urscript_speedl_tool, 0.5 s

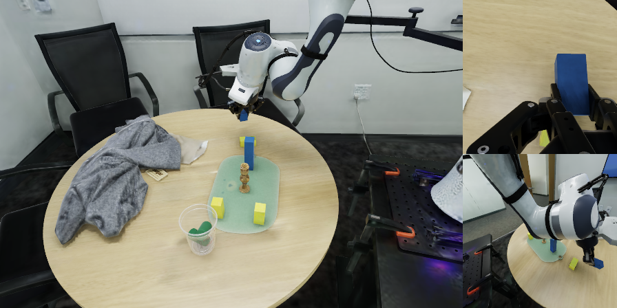R 24 554 899, -12 91 41, 97 1 26, 30. Camera 651, -2 64 77, 100 3 0

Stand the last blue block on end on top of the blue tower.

speedl(in_tool([-0.058, -0.025, -0.135, -0.04, -0.70, 0.22]), a=5)
rq_move(255)
